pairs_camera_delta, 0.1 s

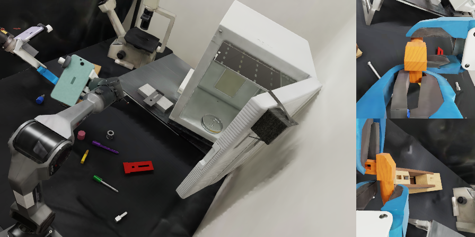R -374 -124 913, -64 -21 74, 43 -90 11, 34. L -410 -115 877, 59 48 65, 65 20 -73, 15. Camera 867, 37 -66 -66

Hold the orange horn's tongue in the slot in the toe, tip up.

R: position x=+12 y=+5 z=-16 rotation rx=+0.1 ry=-0.1 rz=-0.1 grip=+1 | L: position x=-4 y=+2 z=+6 rotation rx=+0.1 ry=-0.9 rz=+0.4 grip=-15
